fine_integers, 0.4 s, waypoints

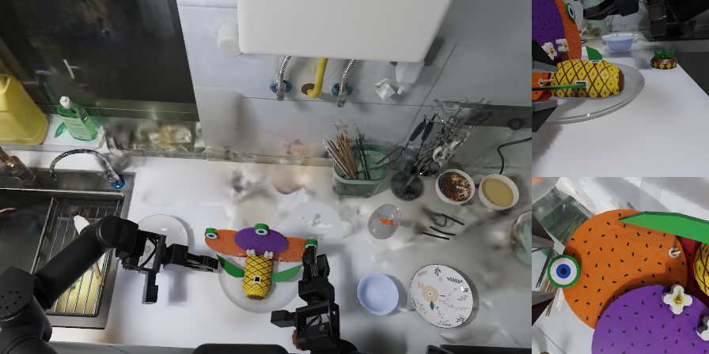R 394 -164 146, 98 -1 -20, 16 66 74, 42. L 376 113 65, -3 -91 -42, 2 42 -91, 27. Camera 52 -26 1252, 45 0 -89, 5 -100 2
39406,-16395,14563,7612,16473,6013,4245,37637,11266,6494,-529,-26308,16848,2730

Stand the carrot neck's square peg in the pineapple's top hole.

40239,-20088,16592,7002,17926,5484,4272,37630,11260,6495,-533,-26297,16853,2788
